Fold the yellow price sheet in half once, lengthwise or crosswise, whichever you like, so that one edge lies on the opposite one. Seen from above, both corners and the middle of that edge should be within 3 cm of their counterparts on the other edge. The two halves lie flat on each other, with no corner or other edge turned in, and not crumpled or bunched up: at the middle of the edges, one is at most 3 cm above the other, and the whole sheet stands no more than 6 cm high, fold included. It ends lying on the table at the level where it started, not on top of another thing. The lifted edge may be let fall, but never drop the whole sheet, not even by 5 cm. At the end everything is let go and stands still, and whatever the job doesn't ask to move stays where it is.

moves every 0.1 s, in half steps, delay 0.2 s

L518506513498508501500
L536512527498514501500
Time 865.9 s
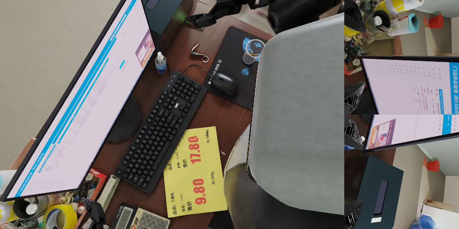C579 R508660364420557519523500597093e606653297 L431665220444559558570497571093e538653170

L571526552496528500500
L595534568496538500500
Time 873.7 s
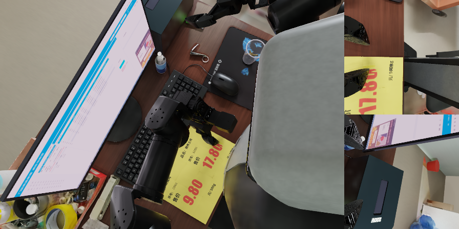C579 R508660364420557519523500597093e606653297 L543718273552580471451501413046e484642214

L498508501
L501504502499500503460
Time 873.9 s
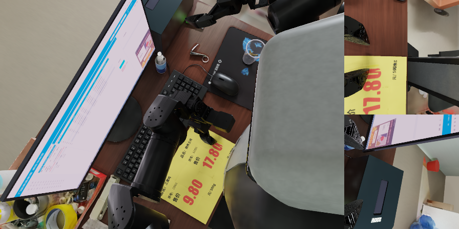C579 R508660364420557519523500597093e606653297 L542720273552581471451501413046e483641215

L501502502501500502460
L503498501500502500463
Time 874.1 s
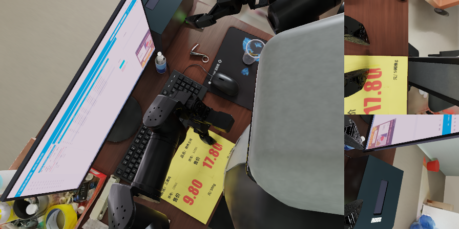C579 R508660364420557519523500597093e606653297 L542720273552581471451500413042e484641215

L500500500500502500483
L500500500500500500493
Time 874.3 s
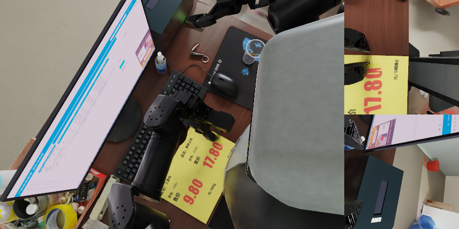C579 R508660364420557519523500597093e606653297 L542720273551581471451500413013e484641215

L500500500500500500493
L500500500500500500493
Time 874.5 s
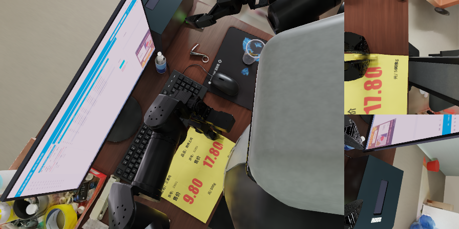C579 R508660364420557519523500597093e606653297 L542720273551581471450500413008e484641215

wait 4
L498476496509500495493
L497450495519500488493
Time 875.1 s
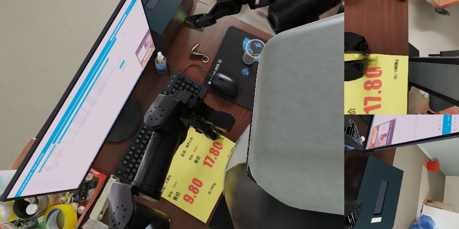C579 R508660364420557519523500597093e606653297 L542720273551581471450500413008e484641215

L485422483528500484493
L477408471533498481493
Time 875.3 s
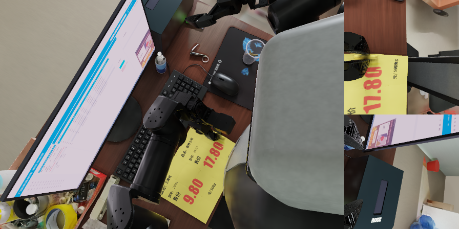C579 R508660364420557519523500597093e606653297 L542719273552581473450503413008e483641214

L463406449533498481493
L452412432530498485493
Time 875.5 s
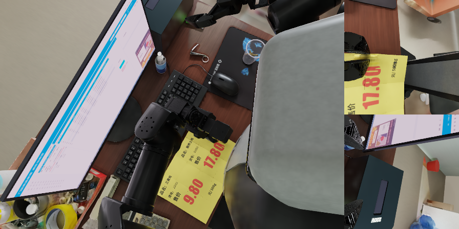C579 R508660364420557519523500597093e606653297 L541709271558579482451517415008e478639203

L444428416525498487493
L441442409521500489493
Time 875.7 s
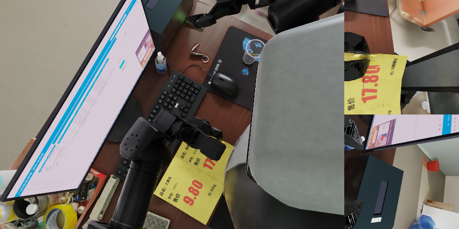C579 R508660364420557519523500597093e606653297 L539702267563577489452528417008e474637195

L434464401518498491493
L432478397514498493493e509450394
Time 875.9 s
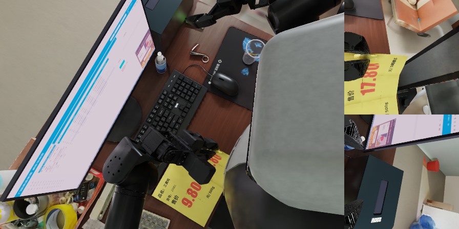C579 R508660364420557519523500597093e606653297 L533693256568574498454540421008e471630179

L432498393507498496493e518456410
L432512397504496498493
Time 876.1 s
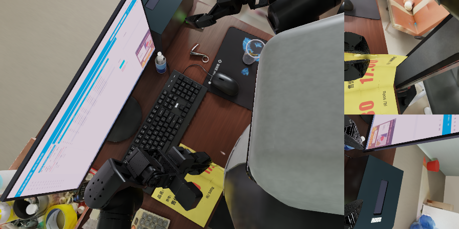C579 R508660364420557519523500597093e606653297 L527689246570571503455547424008e470625168

L435532398
L436548400
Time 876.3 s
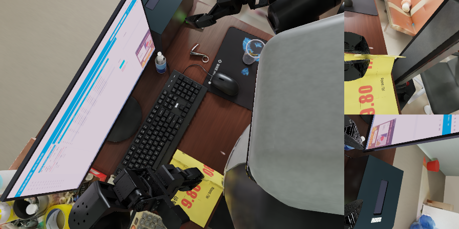C579 R508660364420557519523500597093e606653297 L522689238571570504456550425008e471621161

L444568412
L449582421
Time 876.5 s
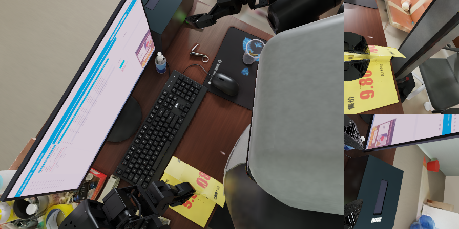C579 R508660364420557519523500597093e606653297 L514693225572570505456551426008e473617155

L465582448
L477578471
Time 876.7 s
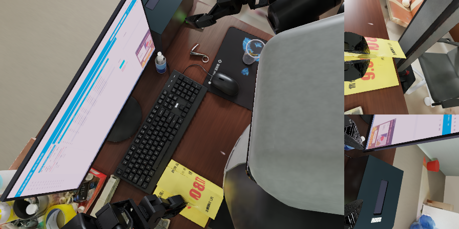C579 R508660364420557519523500597093e606653297 L510698218571570505456550425008e474617153

L489560492
L496542500
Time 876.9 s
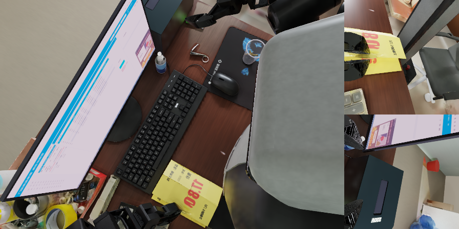C579 R508660364420557519523500597093e606653297 L505709210571570505456549425008e476621155

L498520505
L500506504
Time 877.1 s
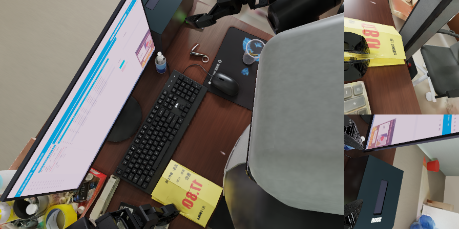C579 R508660364420557519523500597093e606653297 L505714209571570505456549425008e477625157

L500500504
hold
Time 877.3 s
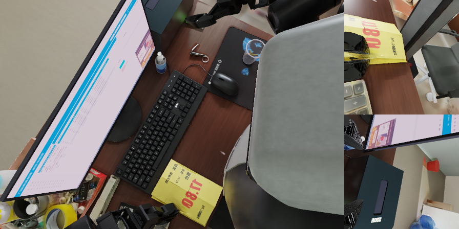C579 R508660364420557519523500597093e606653297 L505716209571570505457549424008e477627159

hold
L499500503502500499523
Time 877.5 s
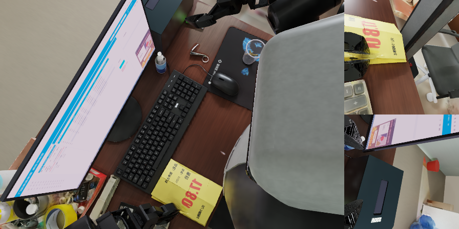C579 R508660364420557519523500597093e606653297 L505716209571570505457549424008e477627159

L498498501502500499523
L498498501500500500519
L498498501500500500507e485484501
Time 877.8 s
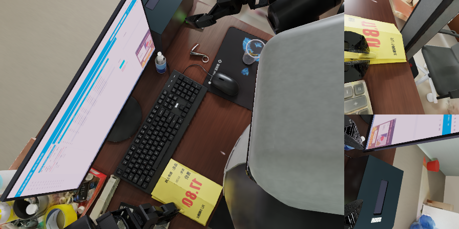C579 R508660364420557519523500597093e606653297 L504716209571570506457550425017e477627159

L493482499500500500518e478470496
L485464492498502501517
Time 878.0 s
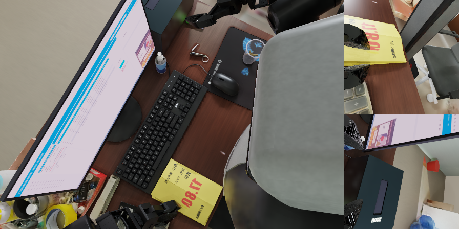C579 R508660364420557519523500597093e606653297 L504716210572570506458550425029e477626159

L472436494500500500540
L463416494500500500535
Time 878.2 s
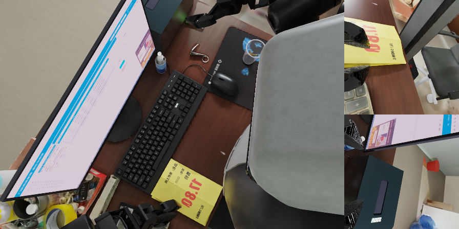C579 R508660364420557519523500597093e606653297 L504715210572569506458551425033e475624159

L461424493499500503540
L467440492498500501527
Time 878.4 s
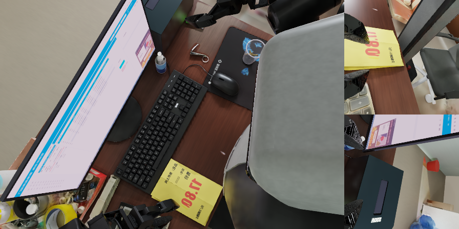C579 R508660364420557519523500597093e606653297 L501706210572569506458551425059e473619157

L484470495500500500516
L494494496500500500506
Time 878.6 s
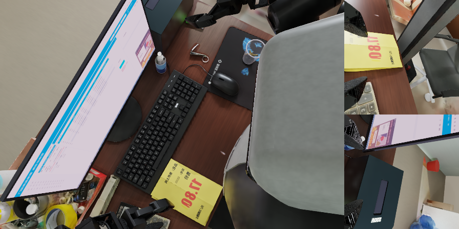C579 R508660364420557519523500597093e606653297 L497699209572570506457550425082e471615155

hold
Le494490501
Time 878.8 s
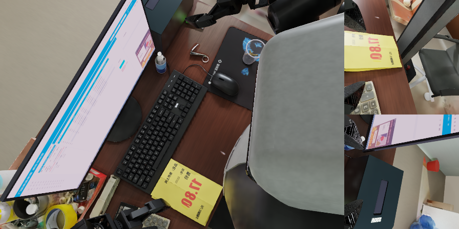C579 R508660364420557519523500597093e606653297 L495696209571570506457550425092e470613155

Le494490501
hold
